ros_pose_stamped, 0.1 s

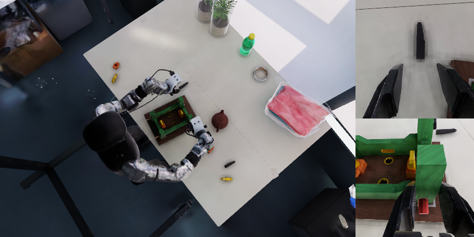R 344 -73 66, 16 85 -50, 98 -18 1, 26. L 403 121 40, 61 -3 -79, -4 -100 0, 42. Camera 107 -282 1257, 15 21 -97, 79 -61 -1
right_pose: {position: {x: 0.3437, y: -0.0730, z: 0.0658}, orientation: {x: -0.663, y: -0.555, z: -0.388, w: 0.319}}
right_gripper: {position: 0.0261}
left_pose: {position: {x: 0.4027, y: 0.1210, z: 0.0398}, orientation: {x: 0.946, y: -0.019, z: 0.325, w: 0.007}}
left_gripper: {position: 0.0423}

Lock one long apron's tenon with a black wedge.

right_pose: {position: {x: 0.3434, y: -0.0731, z: 0.0658}, orientation: {x: -0.663, y: -0.555, z: -0.388, w: 0.319}}
right_gripper: {position: 0.0000}
left_pose: {position: {x: 0.4039, y: 0.1156, z: 0.0425}, orientation: {x: 0.944, y: -0.028, z: 0.328, w: 0.007}}
left_gripper: {position: 0.0431}
